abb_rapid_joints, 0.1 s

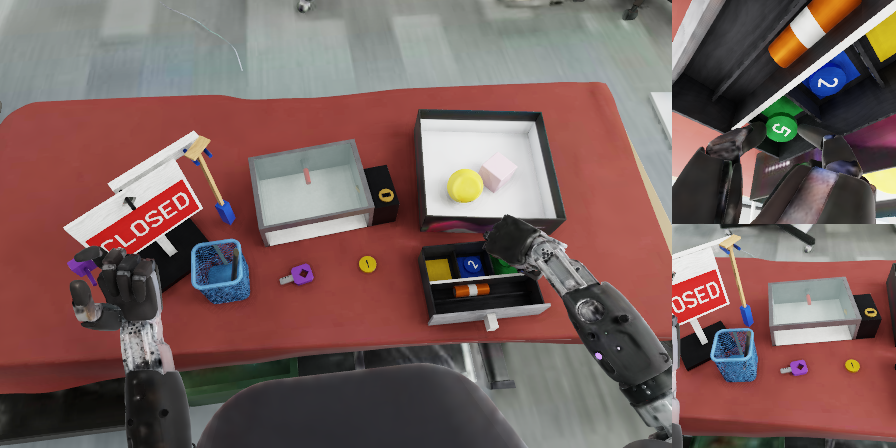R joints -14 -50 14 -97 78 -28 42, 357 -354 38, 28 -31 -91, 74 67 0, 29, tips 19 9 142, 21 65 145, 4 36 88, -12 31 84, -31 31 83. L joints -12 -5 11 -97 86 12 -44, 335 271 278, -3 24 97, 100 -8 5, 23, tips 14 21 140, 13 68 145, 15 37 84, 30 31 80, 47 27 75. Camera 98 -6 766, 46 -7 -89, -16 -99 -1
T_ROB_R: MoveAbsJ [-14.5,-49.8,14.2,-96.6,78.2,-28.1,41.6], vmax, fine, tool0;
T_ROB_R: g_MoveTo 28.6;
T_ROB_R: Set_thumb [19.2,9.3,141.6];
T_ROB_R: Set_index [20.6,65.0,145.1];
T_ROB_R: Set_middle [4.3,36.2,87.6];
T_ROB_R: Set_ring [-12.2,30.8,84.1];
T_ROB_R: Set_little [-30.7,30.5,82.9];
T_ROB_L: MoveAbsJ [-12.2,-5.2,11.3,-97.3,86.4,11.8,-44.4], vmax, fine, tool0;
T_ROB_L: g_MoveTo 23.1;
T_ROB_L: Set_thumb [13.7,20.5,139.9];
T_ROB_L: Set_index [12.6,67.6,145.3];
T_ROB_L: Set_middle [14.5,37.0,84.0];
T_ROB_L: Set_ring [29.7,30.7,80.0];
T_ROB_L: Set_little [46.7,27.0,75.1];

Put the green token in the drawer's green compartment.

T_ROB_R: MoveAbsJ [-14.5,-49.8,14.5,-96.6,78.3,-28.2,41.2], vmax, fine, tool0;
T_ROB_R: g_MoveTo 48.5;
T_ROB_R: Set_thumb [19.2,9.0,141.7];
T_ROB_R: Set_index [21.0,67.1,145.5];
T_ROB_L: g_MoveTo 28.3;
T_ROB_L: Set_thumb [13.7,20.6,139.9];
T_ROB_L: Set_index [12.6,66.9,145.1];
